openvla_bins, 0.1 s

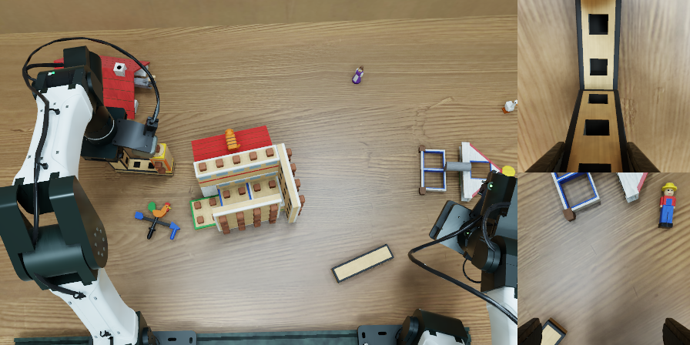R 347 94 744, 19 -5 98, 89 44 -15, 65. L -286 -45 877, -1 34 94, -8 94 -34, 31. Camera 906, 0 -34 -94

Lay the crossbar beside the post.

128 128 128 128 128 128 182 128 128 128 128 128 128 0
